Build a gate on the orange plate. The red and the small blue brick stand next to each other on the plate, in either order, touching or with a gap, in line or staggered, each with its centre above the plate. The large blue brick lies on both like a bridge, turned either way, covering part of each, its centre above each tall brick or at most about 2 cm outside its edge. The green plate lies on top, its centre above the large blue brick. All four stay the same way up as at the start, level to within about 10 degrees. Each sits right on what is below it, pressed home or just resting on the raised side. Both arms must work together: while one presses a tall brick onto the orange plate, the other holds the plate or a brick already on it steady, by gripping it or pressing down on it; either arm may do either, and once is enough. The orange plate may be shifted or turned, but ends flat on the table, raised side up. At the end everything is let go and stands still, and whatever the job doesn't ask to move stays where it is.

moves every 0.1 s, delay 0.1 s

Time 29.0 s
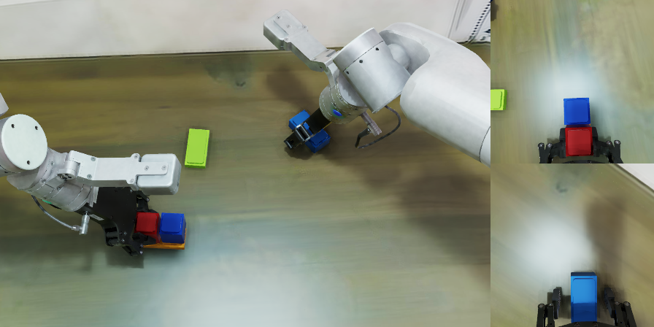C564 R525710365481595524578500562057e586620293 L466704322549587498496500400031e399610263

hold
R500500501500501500461 L500500500500500500527
R499499501500500500461 L500499500500500500527
R499499501500500500473 L496488501500500500521
R500500501500500500489 L493477501500500500506
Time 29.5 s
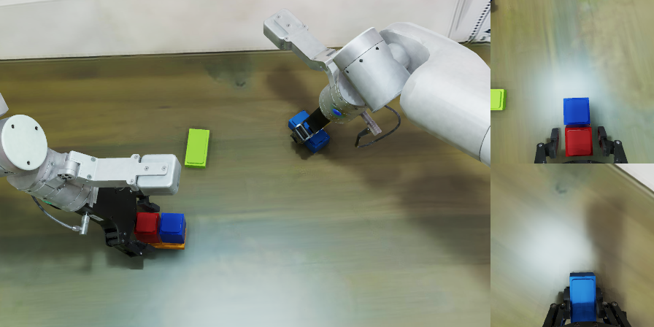C564 R525709365480595524578500562030e586620293 L466704322549587498495500400054e399610262

R501500501500500500489 L488470509501495500500
R500500500500500500489e498492503 L485468515501492499500
Re497491503 L485471514501492499500
R499489500500499499490 L484479520501487500500
R495478497500498500490 L482486525501483500500
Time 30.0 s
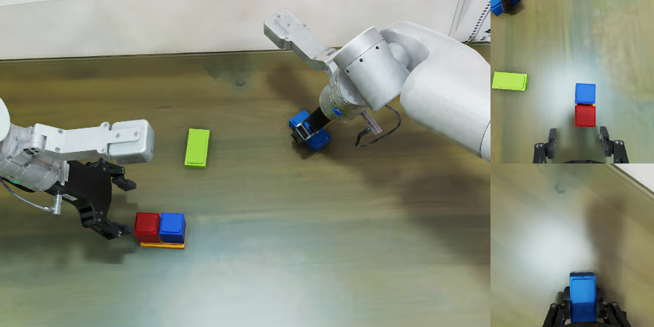C564 R525709365481595524578500562031e586617294 L459692326549587503507499400057e395606258

R486474491500494500490 L483491525501483500500
R479476485500491500490 L485494522501485500500
R475479482500490501490 L487495520501487500500
R474483481500489501490 L487496519500487500500
R473487479500488500490e495479505 L487497519500487500500
